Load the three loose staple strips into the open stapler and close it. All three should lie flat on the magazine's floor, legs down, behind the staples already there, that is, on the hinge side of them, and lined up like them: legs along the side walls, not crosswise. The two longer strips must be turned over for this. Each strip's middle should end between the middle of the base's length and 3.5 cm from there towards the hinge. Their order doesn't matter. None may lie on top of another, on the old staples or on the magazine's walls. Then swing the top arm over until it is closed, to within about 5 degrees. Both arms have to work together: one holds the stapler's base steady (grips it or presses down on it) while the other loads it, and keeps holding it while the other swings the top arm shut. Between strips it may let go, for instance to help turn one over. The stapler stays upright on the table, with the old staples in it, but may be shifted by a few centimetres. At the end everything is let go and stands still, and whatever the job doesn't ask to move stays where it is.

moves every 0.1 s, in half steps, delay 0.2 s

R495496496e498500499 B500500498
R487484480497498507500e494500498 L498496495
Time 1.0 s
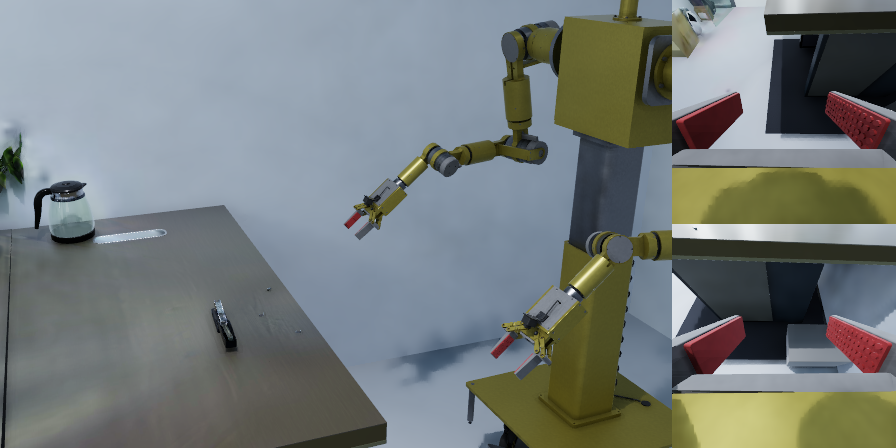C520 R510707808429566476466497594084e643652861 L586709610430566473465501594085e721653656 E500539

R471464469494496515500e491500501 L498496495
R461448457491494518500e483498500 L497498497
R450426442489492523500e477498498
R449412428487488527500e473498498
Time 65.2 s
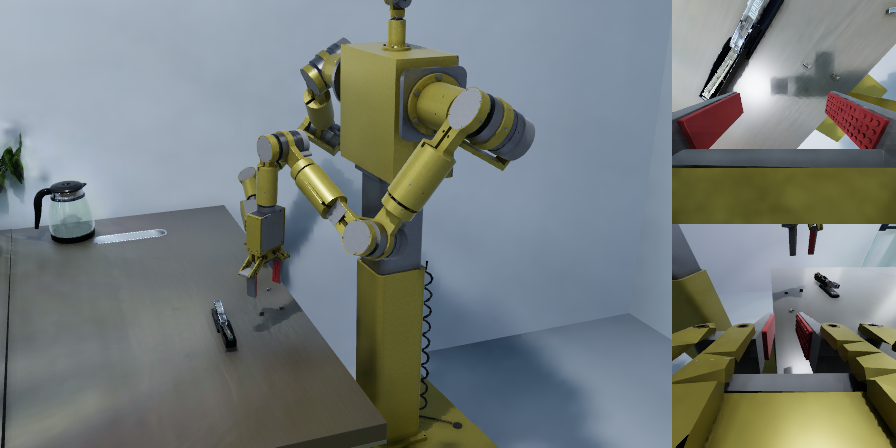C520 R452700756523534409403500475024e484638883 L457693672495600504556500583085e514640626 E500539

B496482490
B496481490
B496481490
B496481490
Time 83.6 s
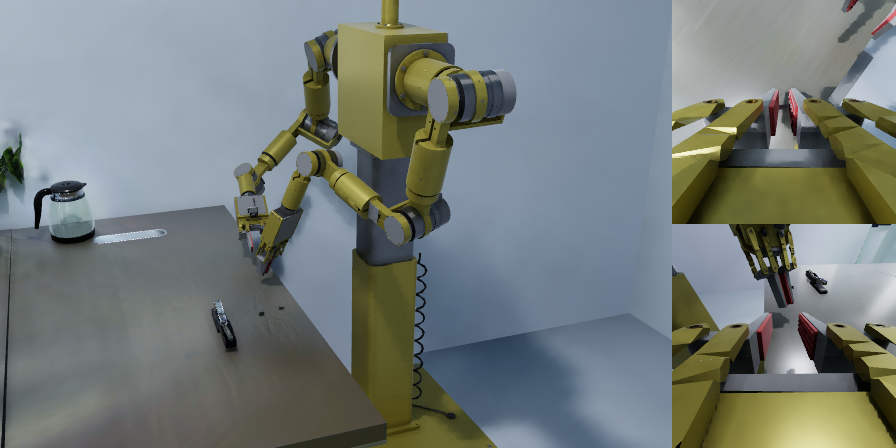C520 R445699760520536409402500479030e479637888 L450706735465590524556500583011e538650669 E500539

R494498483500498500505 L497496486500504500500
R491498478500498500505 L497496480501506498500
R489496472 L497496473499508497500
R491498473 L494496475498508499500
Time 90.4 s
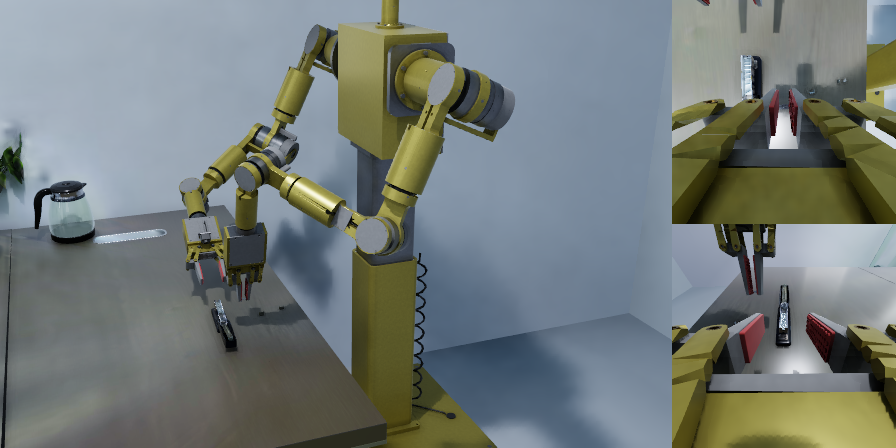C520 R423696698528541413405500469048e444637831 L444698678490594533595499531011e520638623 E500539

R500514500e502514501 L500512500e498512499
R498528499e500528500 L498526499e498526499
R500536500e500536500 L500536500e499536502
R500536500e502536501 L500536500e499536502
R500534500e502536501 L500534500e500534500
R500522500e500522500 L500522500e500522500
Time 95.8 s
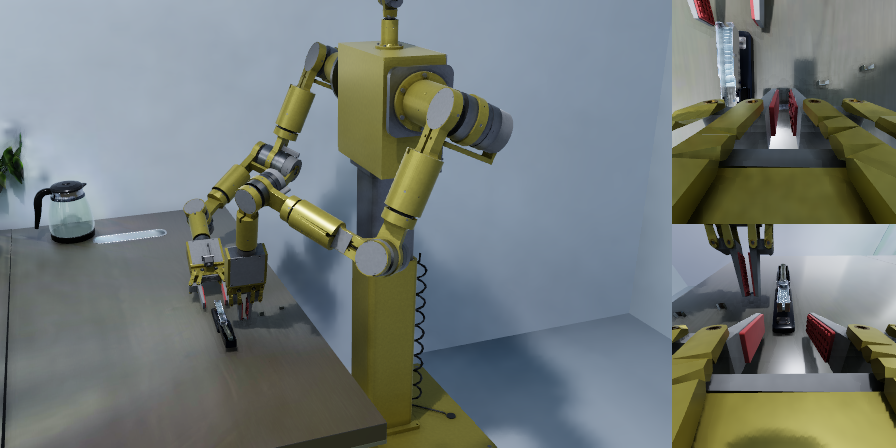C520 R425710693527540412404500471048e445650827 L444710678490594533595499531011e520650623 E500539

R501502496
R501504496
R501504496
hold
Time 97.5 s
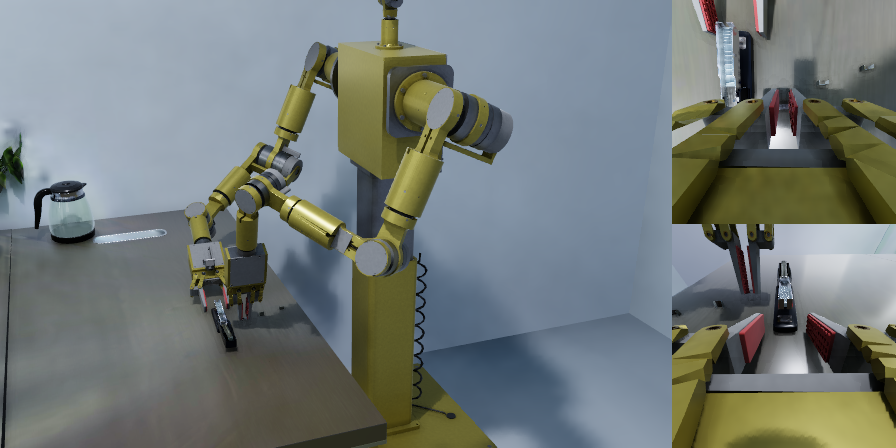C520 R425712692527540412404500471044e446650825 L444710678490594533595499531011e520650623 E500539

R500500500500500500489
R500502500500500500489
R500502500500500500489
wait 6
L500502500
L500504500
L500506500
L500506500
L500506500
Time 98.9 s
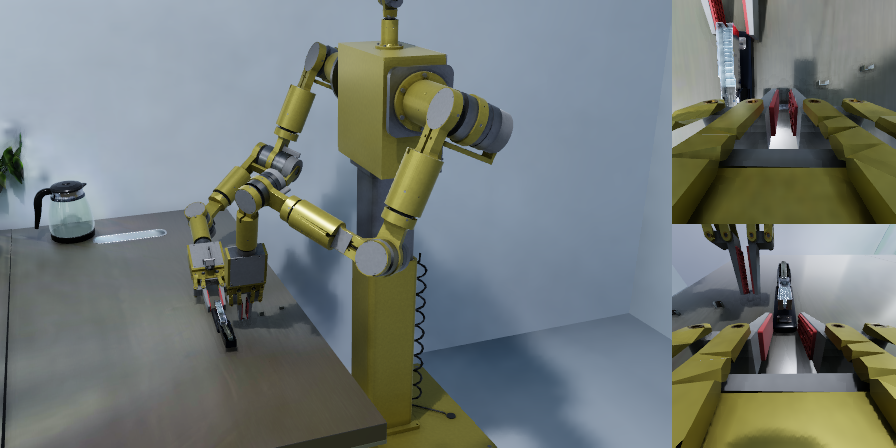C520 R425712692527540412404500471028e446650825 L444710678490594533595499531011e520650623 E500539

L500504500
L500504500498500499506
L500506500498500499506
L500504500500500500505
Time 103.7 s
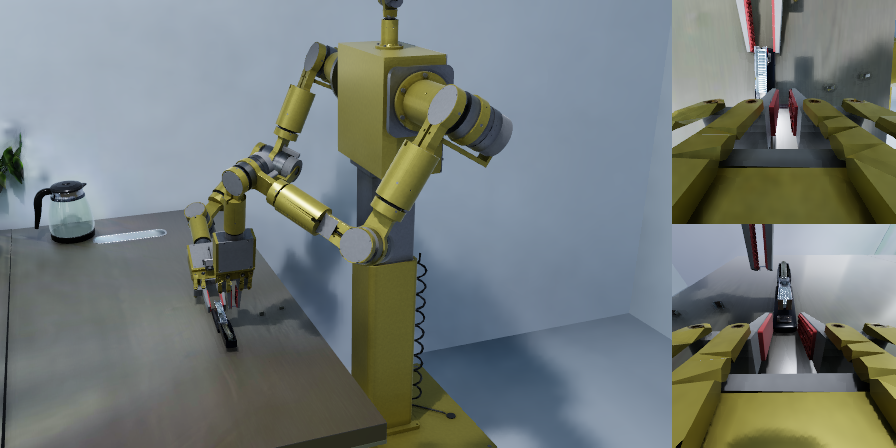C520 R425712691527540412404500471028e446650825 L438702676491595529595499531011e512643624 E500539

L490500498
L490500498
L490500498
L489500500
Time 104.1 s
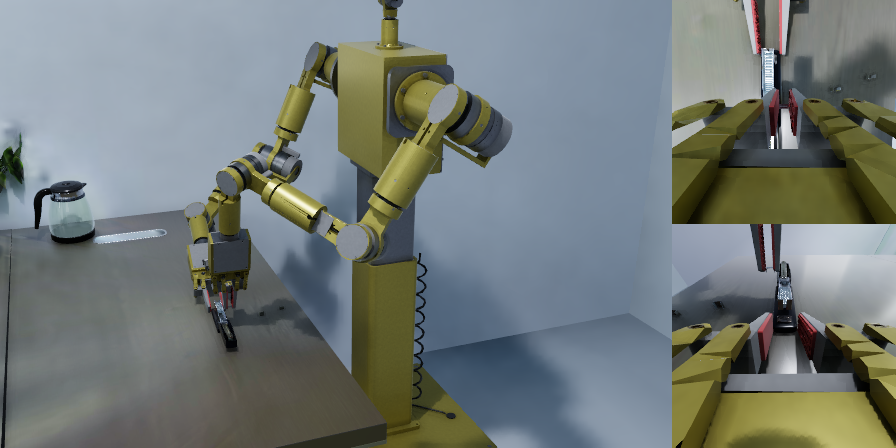C520 R425712691527540412404500471028e446650825 L435702676491595529595499530011e510642625 E500539

L491500501500502500500
L492500499
L492500499
L494502500
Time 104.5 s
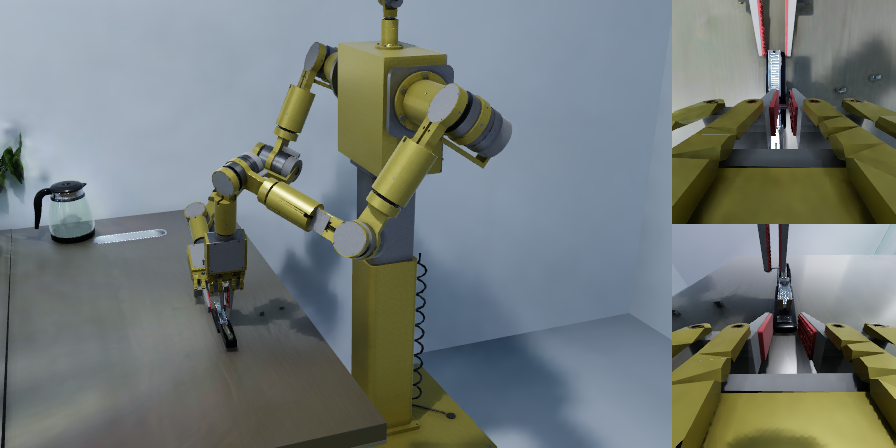C520 R425712691527540412404500471028e446650825 L433702676492595529595499530011e508640625 E500539

L494502500e495490490
L494500498e493490489
L495500496
L496500500
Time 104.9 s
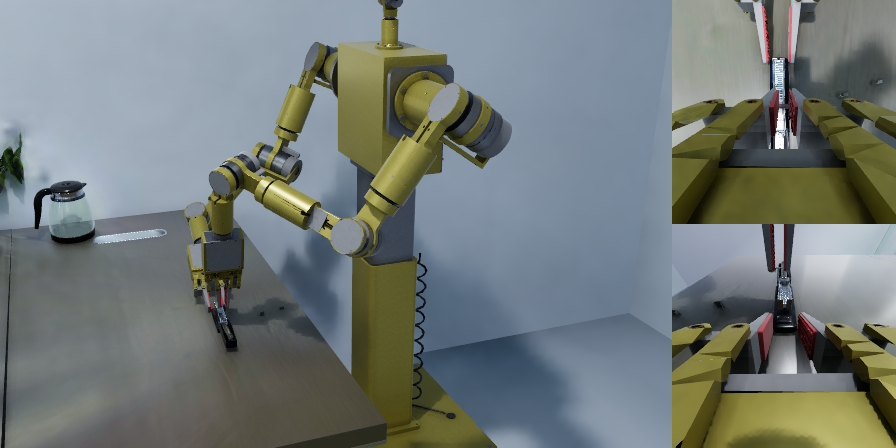C520 R425712691527540412404500471028e446650825 L431702677491595531596499529011e507639625 E500539

L496502499
L496502499
L496502500
L498504499
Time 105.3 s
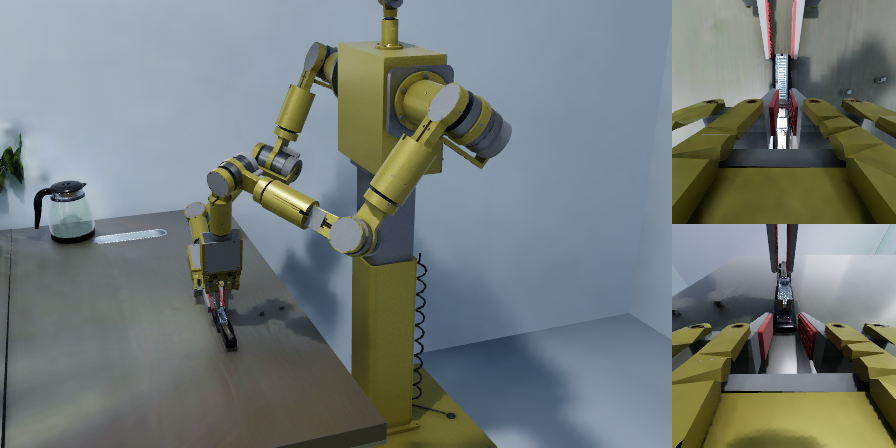C520 R425712691527540412404500471028e446650825 L431702676492595530596499530011e506638625 E500539

L498504499
L498506499
L498506499
Le497494490
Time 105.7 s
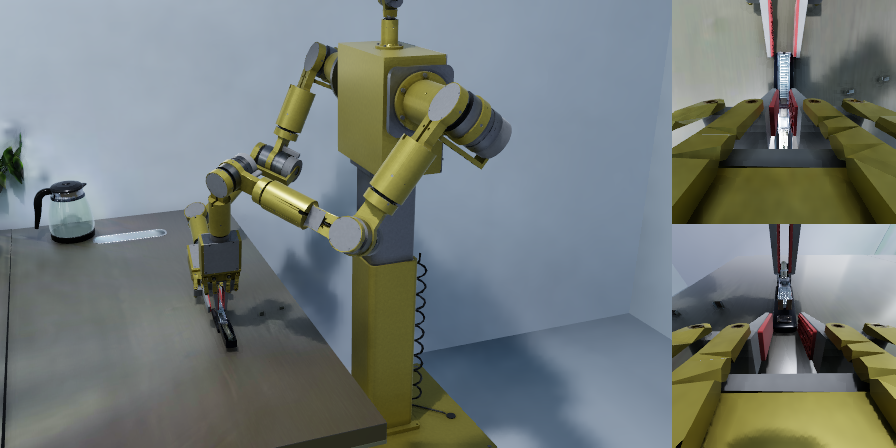C520 R425712691527540412404500471028e446650825 L430703676492595530595499530011e506638625 E500539

Le497494490
hold
hold
hold
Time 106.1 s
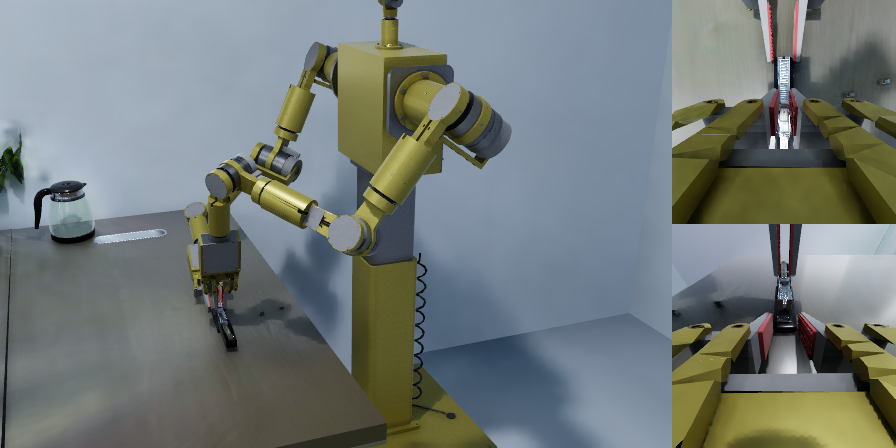C520 R425712692527540412404500471028e446650825 L430703677492595531596499529011e506637624 E500539

hold
hold
L500504500
L500506500
L502504501
L500504500
L500506500
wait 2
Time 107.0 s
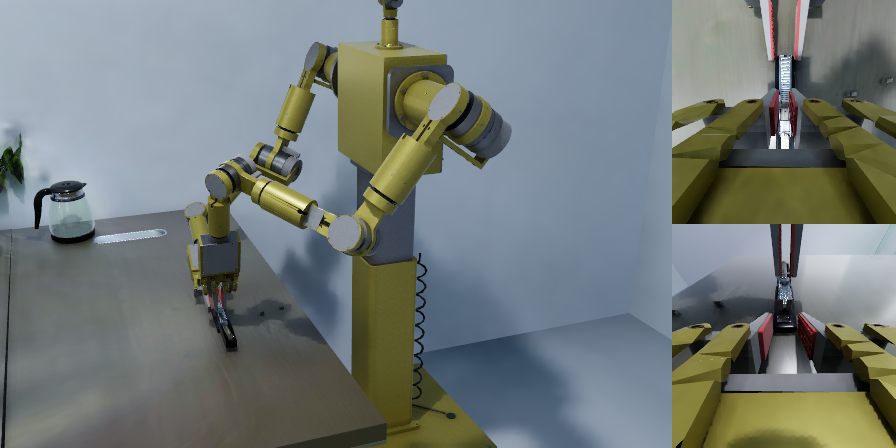C520 R425712692527540412404500471028e446650825 L429703677491595530596499529011e506637624 E500539

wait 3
L502502501
L504504501
L504504501
hold
hold
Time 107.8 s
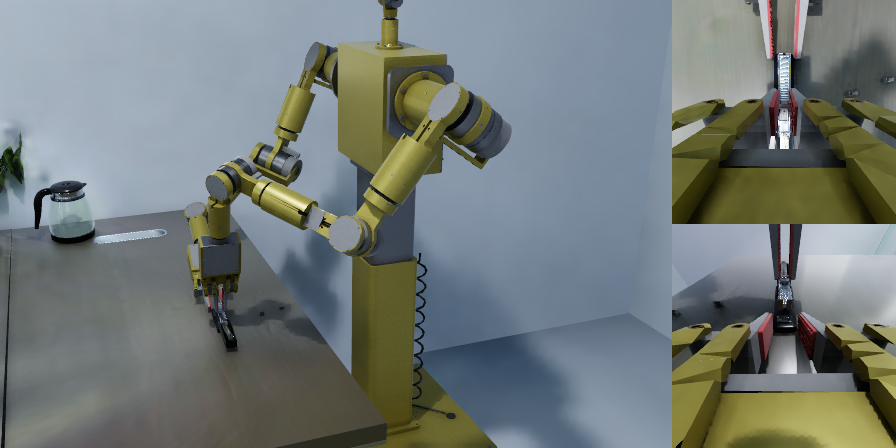C520 R425712692527540412404500471028e446650825 L430704677492595530596499529011e506637624 E500539

hold
hold
hold
L500502500
L500504500
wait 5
L500502500500502500512
L500502500500502500512
L500502500500500500510
hold
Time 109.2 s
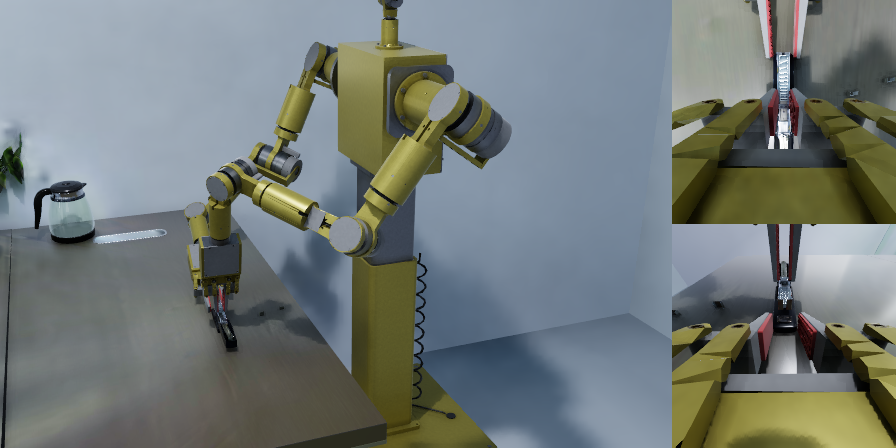C520 R425712692527540412404500471028e446650825 L430705677491595530596499529012e506638624 E500539

hold
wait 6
L503496497496500500500
L508494495492500499500
L508496496494500498500
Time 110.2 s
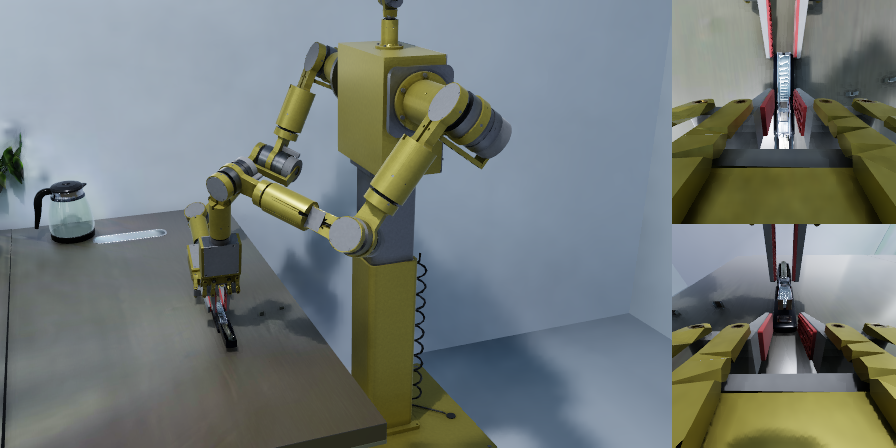C520 R425712692527540412404500471028e446650825 L430705677491595530596500529021e506638624 E500539

L507500498496500499500
L507500498496500499500
L505500498496500499500
L503502499
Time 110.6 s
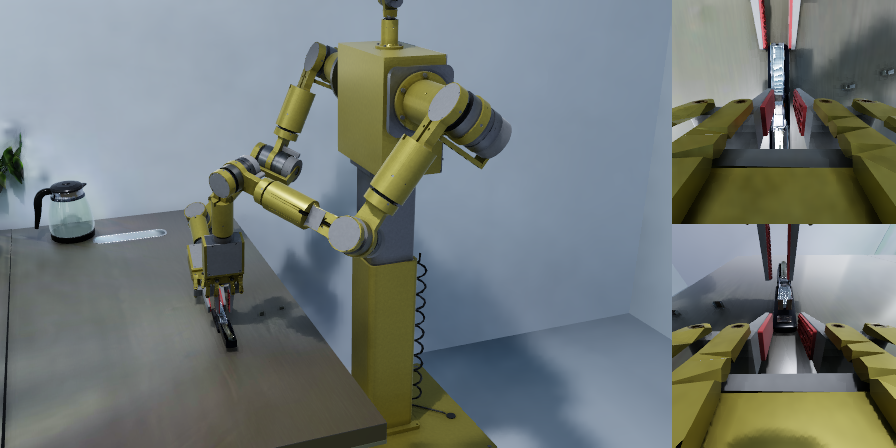C520 R425712692527540412404500471028e446650825 L432705675493596525596499529021e506638624 E500539

L503502497496498499500
L505500498
hold
L503502499498500499500
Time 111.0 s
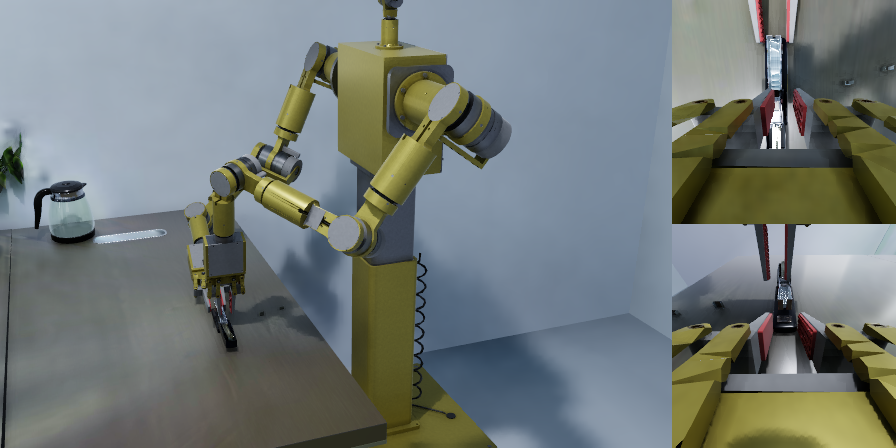C520 R425712692527540412404500471028e446650825 L433705675494597523596499529021e506637625 E500539

L503502499
L504502500496500499500
L504502500
L504502500496500499500
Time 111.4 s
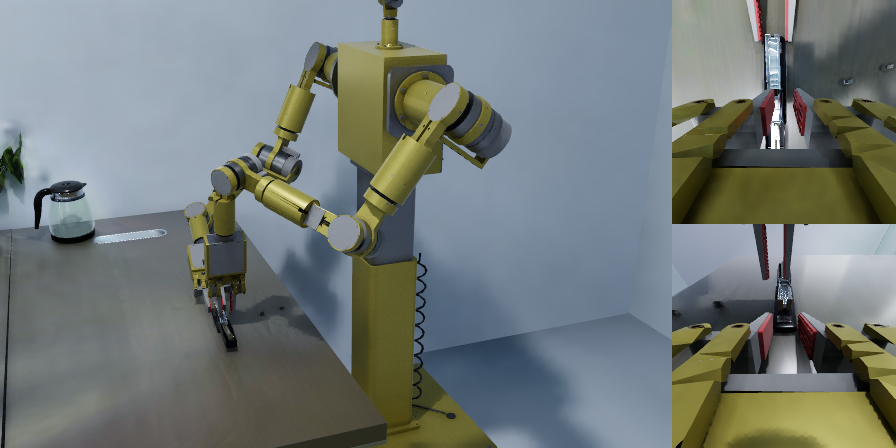C520 R425712692527540412404500471028e446650825 L434705674494598521596499529021e506637625 E500539

L505502498
L503502499498500499500
L503502499
hold
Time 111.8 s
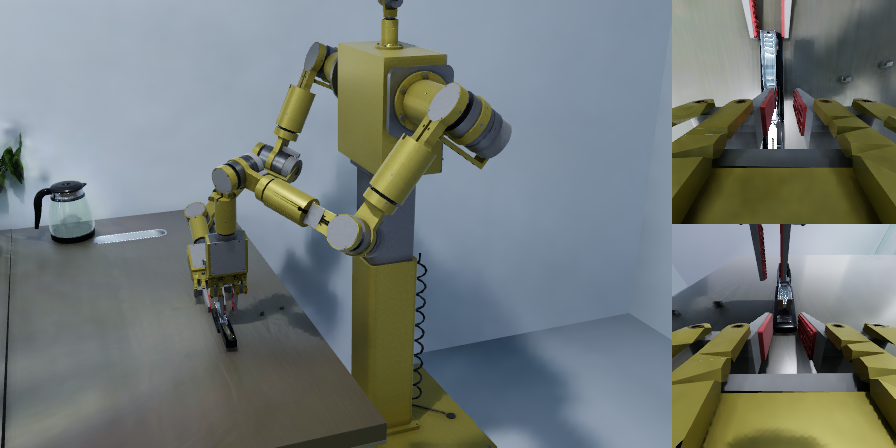C520 R425712692527540412404500471028e446650825 L435705674495598519596499529021e505637625 E500539

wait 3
L499500502
L497500503
L497500503
L499500504
L499500504
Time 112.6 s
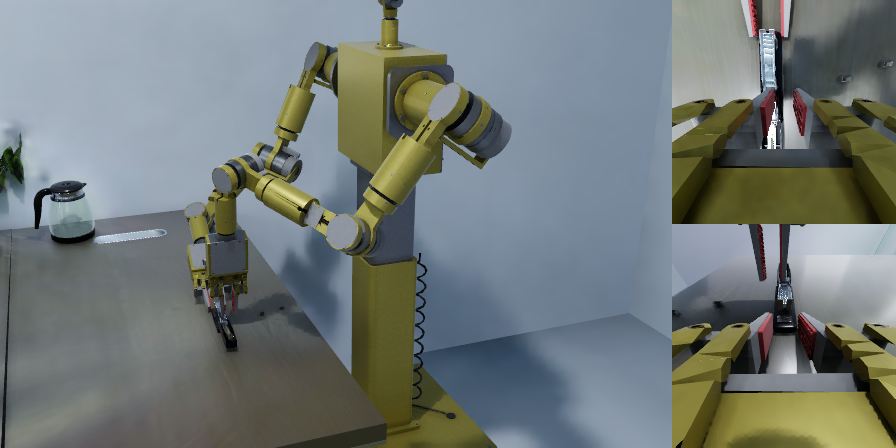C520 R425712692527540412404500471028e446650825 L435705674495598519596499529021e505637626 E500539

L498502506
L498502506
hold
L499500504
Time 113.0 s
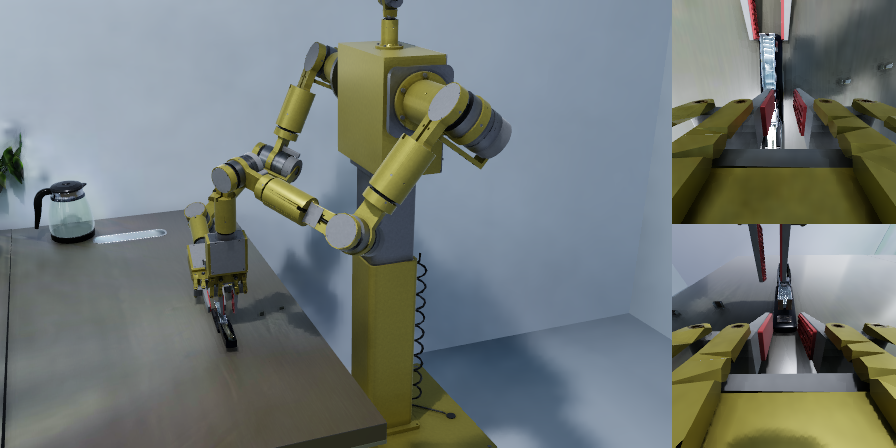C520 R425712692527540412404500471028e446650825 L435706675495598519596499529021e505637626 E500539

L499502504
L499502504
L499502504
L498504506
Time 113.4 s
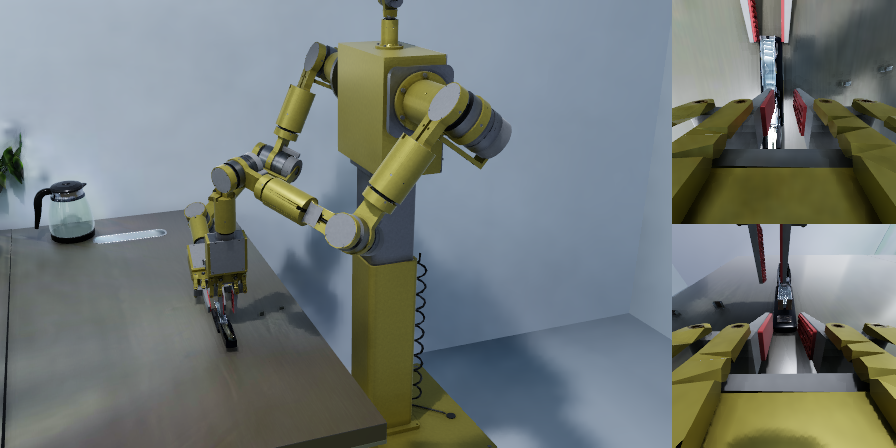C520 R425712692527540412404500471028e446650825 L434706676495598519596499529021e504637627 E500539

L498504506
L499502504
L499502504
L499502504
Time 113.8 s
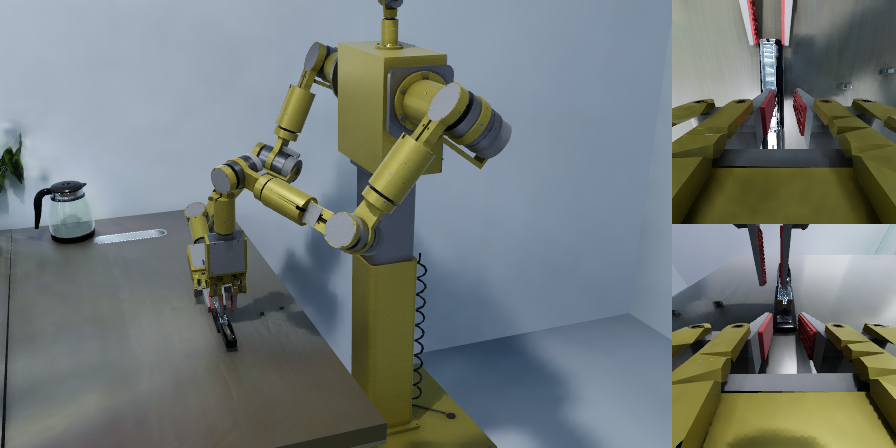C520 R425712692527540412404500471028e446650825 L434706677495598519596499529021e504637628 E500539

L498502506
L500500500
L500500500
hold
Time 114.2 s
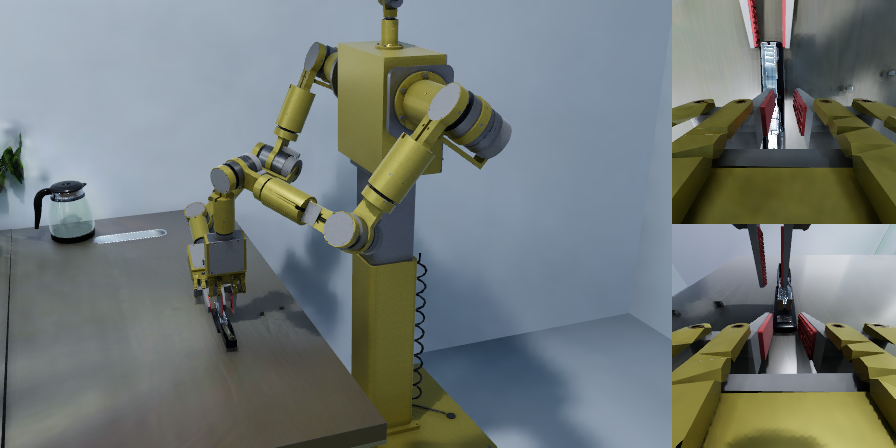C520 R425712692527540412404500471028e446650825 L434706677495598519596499529021e504637628 E500539

hold
L501492498
L501484498504500501500
L500488496508500503500
L503494491509500503500
L503496491509500503500
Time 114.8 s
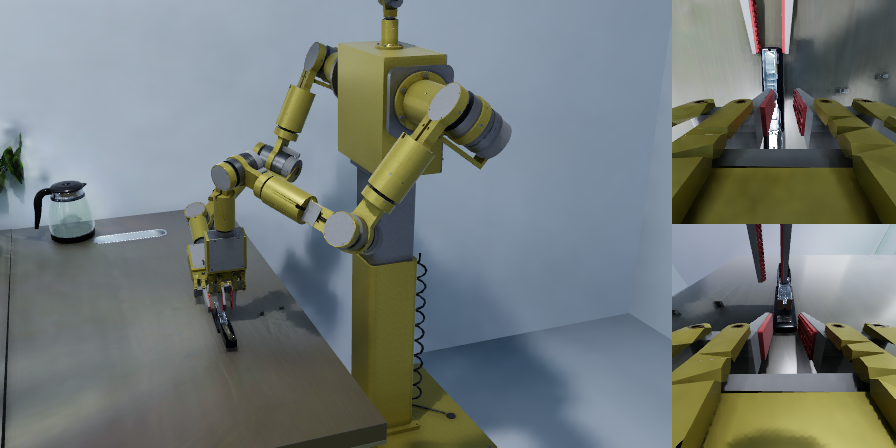C520 R425712692527540412404500471028e446650825 L434705678495598520596499529021e504637628 E500539

L503500492508500503500
L502500494506500502500
L502498494506500500500
L501498496
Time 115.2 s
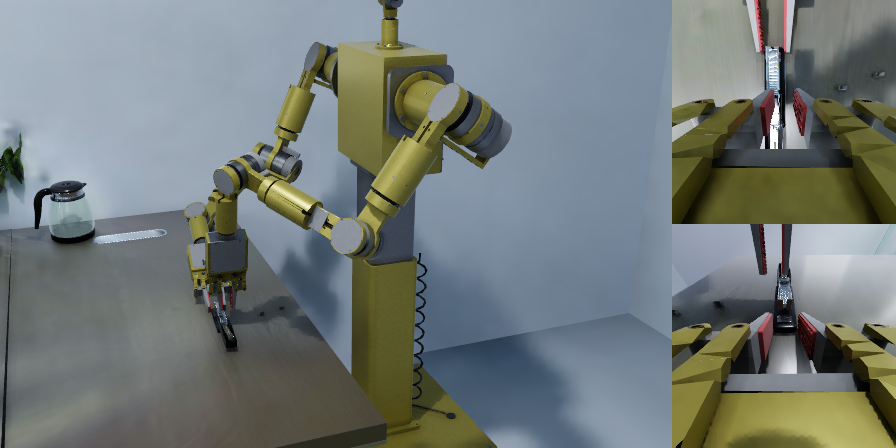C520 R425712692527540412404500471028e446650825 L434703676492596526596500530021e507639623 E500539

L501500496504500501500
L501500496506500502500
L502500494506500502500
L501498496506500502500
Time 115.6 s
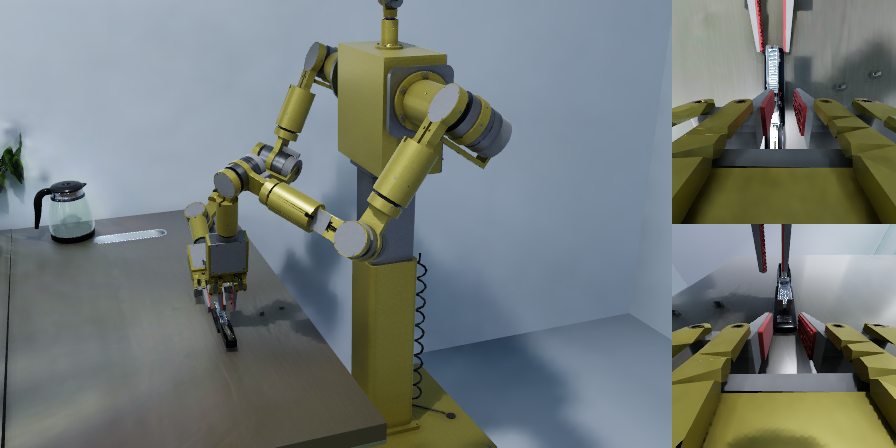C520 R425712692527540412404500471028e446650825 L434703675491595530596499529021e509639621 E500539

L501500496
L501500496504500501500
L501500496506500502500
L501500496506500502500
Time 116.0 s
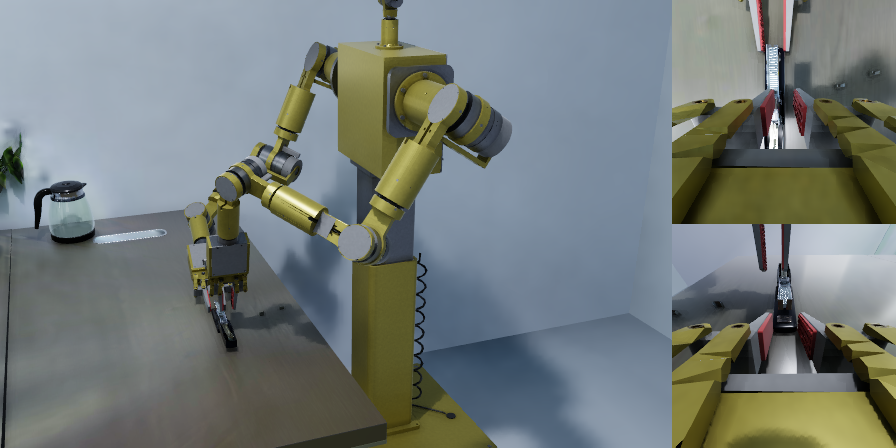C520 R425712692527540412404500471028e446650825 L434702674490594533596500529021e511640620 E500539

L501500496
L502500494504500501500
L501498496506500502500
hold
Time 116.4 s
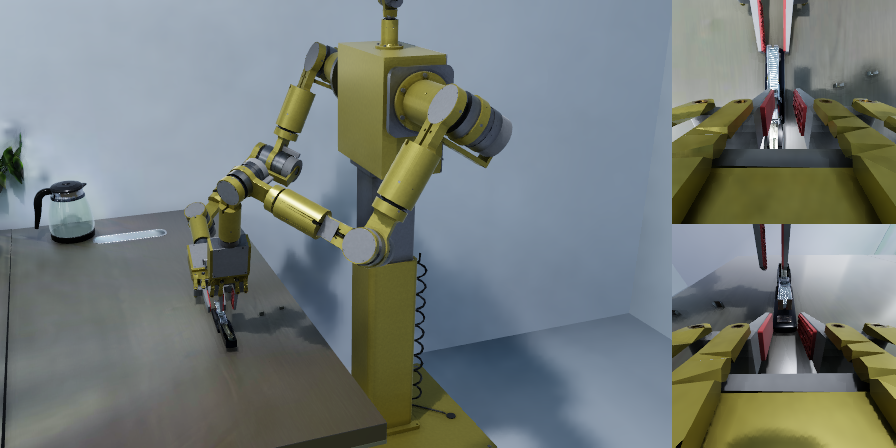C520 R425712692527540412404500471028e446650825 L435702673489592537596500529021e513641618 E500539

hold
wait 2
L511502506508500501500
L520502514516500504500
L524506515519498507500
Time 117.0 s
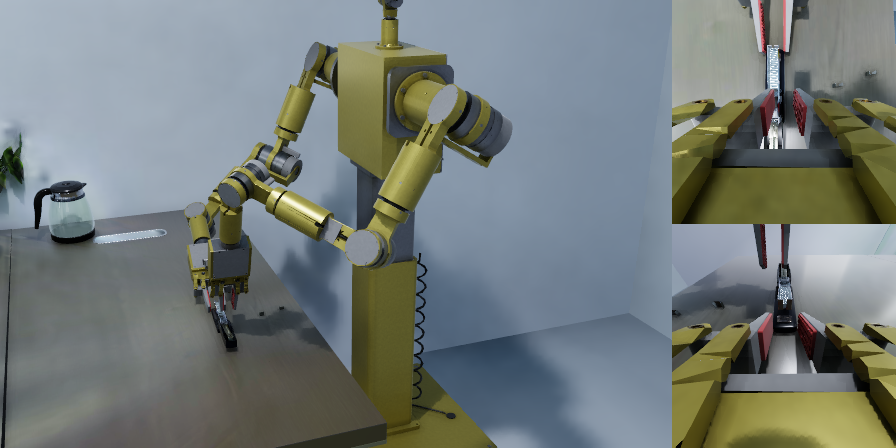C520 R425712692527540412404500471028e446650825 L435702673488591540596500529021e515643617 E500539

L525506513517498506500
L526506512518498504500
L525506513518498504500
L525506513519498505500
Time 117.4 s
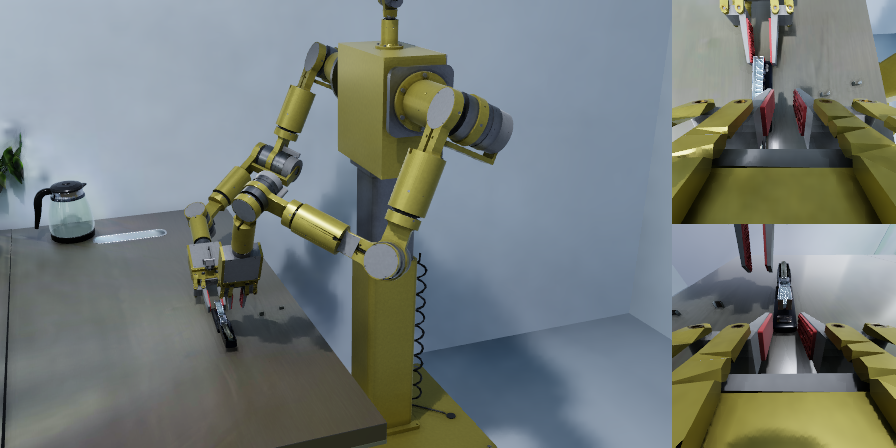C520 R425712692527540412404500471028e446650825 L439702677484585550595500530021e523648615 E500539

L524504515519498507500
L525504513517498506500
L527506514518500504500
L525506513518498504500
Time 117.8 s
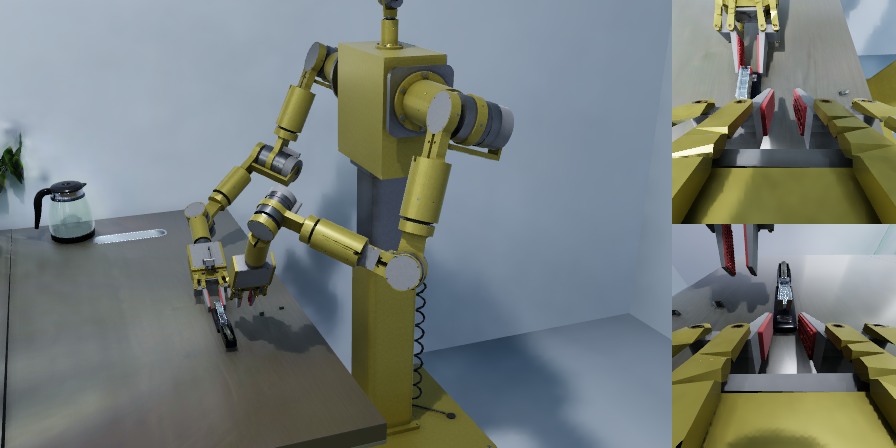C520 R425712692527540412404500471028e446650825 L445702680479576562595501531021e535654614 E500539

L523504513518498504500
L524506515518498504500
L525504513517498506500
L527504514517498506500
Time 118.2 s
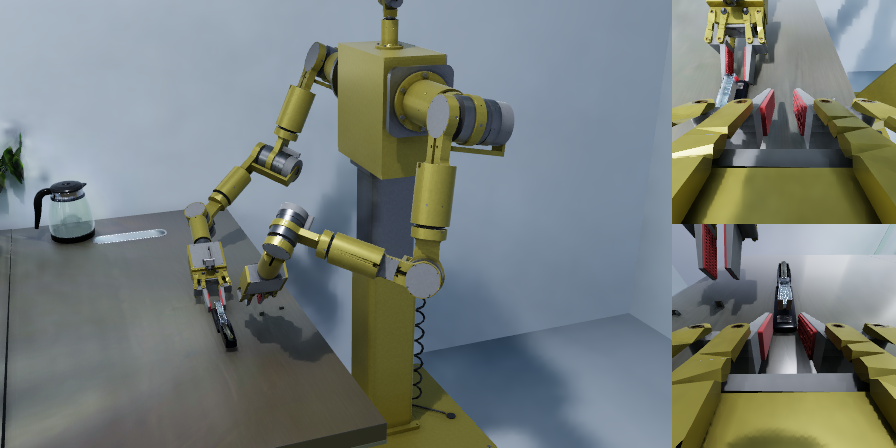C520 R425712692527540412404500471028e446650825 L449703683477567571595500531021e544658614 E500539

L525504513519498505500
L524506515519498505500
L525506513518498504500
L525504513518498504500
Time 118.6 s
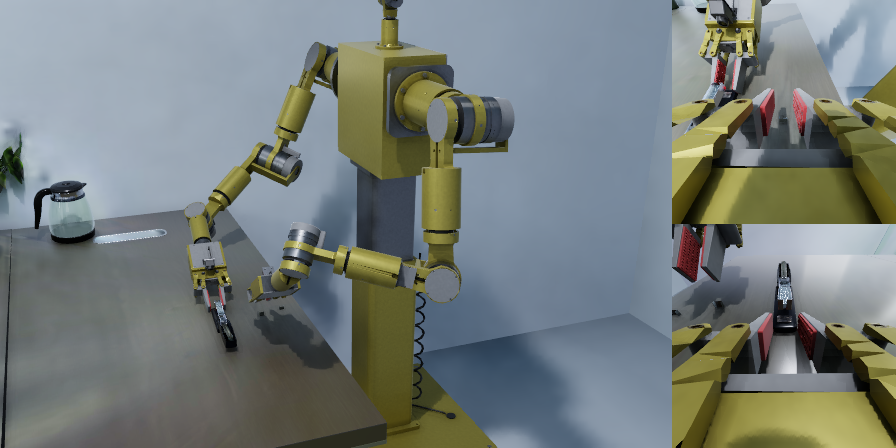C520 R425712692527540412404500471028e446650825 L454703687472554580595501532021e554661617 E500539

L521504512516498504500
L514504507510498502500
L512504507510500502505
L514502509511500504505
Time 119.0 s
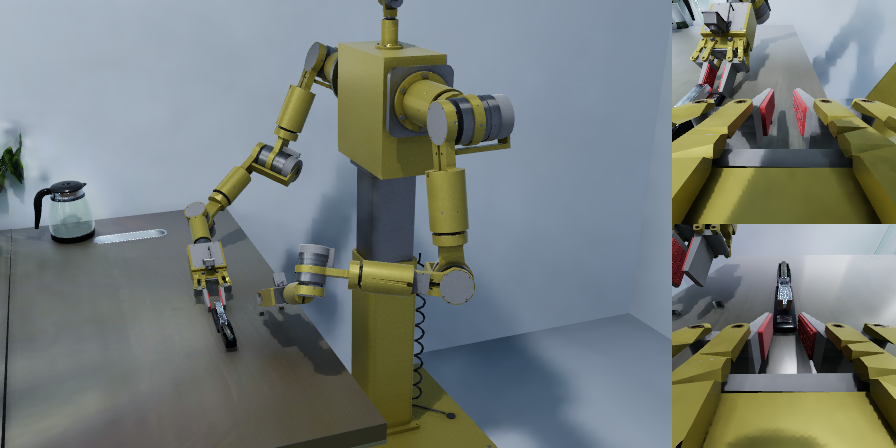C520 R425712692527540412404500471028e446650825 L459704689470543585594500533021e561663619 E500539

L514502509511498504500
L514504509512498502500
L512504507510498502500
L511502506508500503500
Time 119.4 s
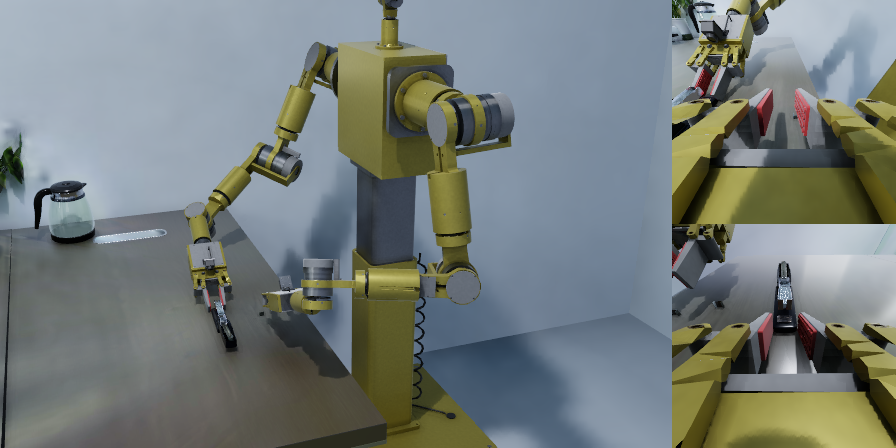C520 R425712692527540412404500471028e446650825 L462704691468535588594500534025e564664621 E500539

L509502505508500503500
L507502505506500500500
L506504502
L504506501
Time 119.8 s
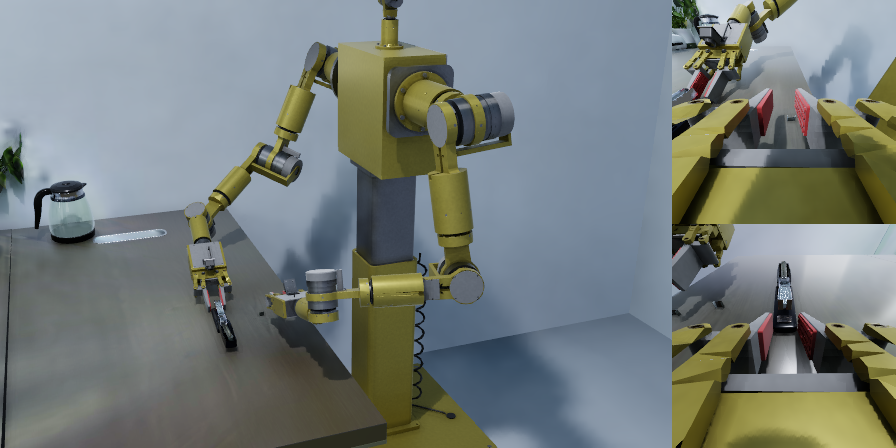C520 R425712692527540412404500471028e446650825 L464704692467530590594500534025e566664623 E500539

L505506504502498501500
L505506504
L504506501
L502504501
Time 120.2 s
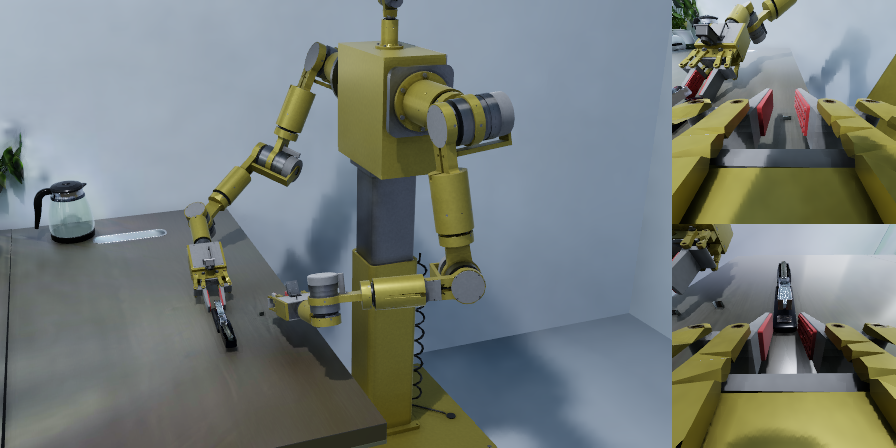C520 R425712692527540412404500471028e446650825 L465705693467528590594500534025e567665624 E500539

L503504503
L503504503
L502504501
L502504501502500501500
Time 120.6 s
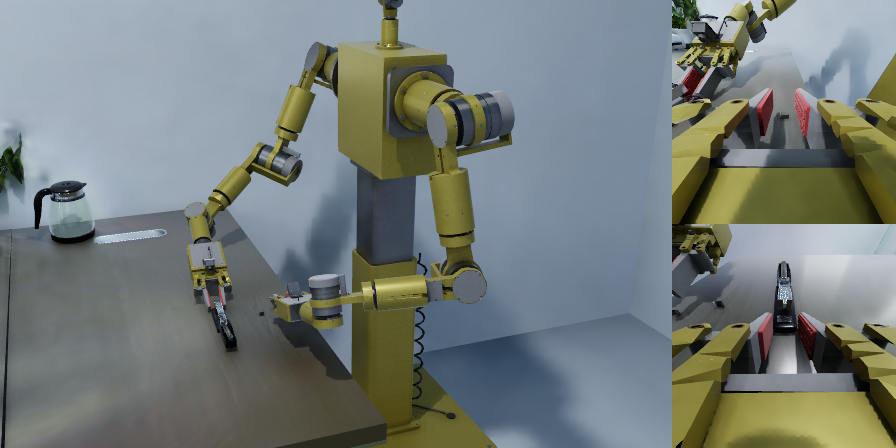C520 R425712692527540412404500471028e446650825 L466706694467528590594499535025e568665624 E500539

L504504501
L504504501
L502504501
L501504503
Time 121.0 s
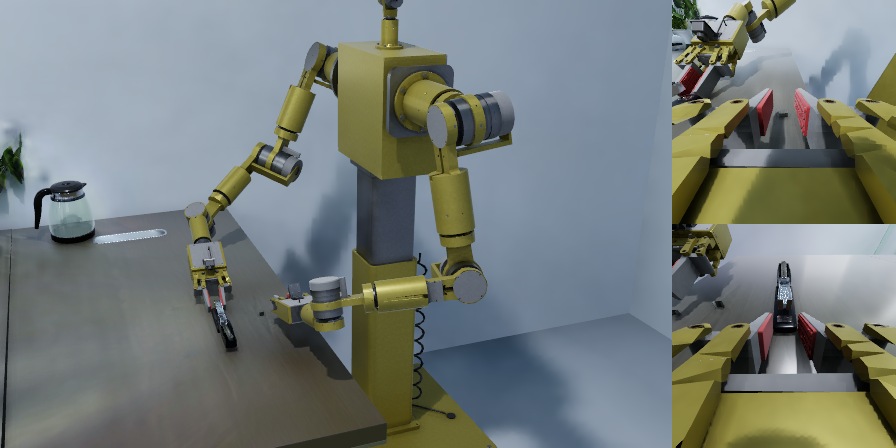C520 R425712692527540412404500471028e446650825 L466707694467527590594500535025e568665625 E500539

L503504503
L504504501502500501500
hold
hold
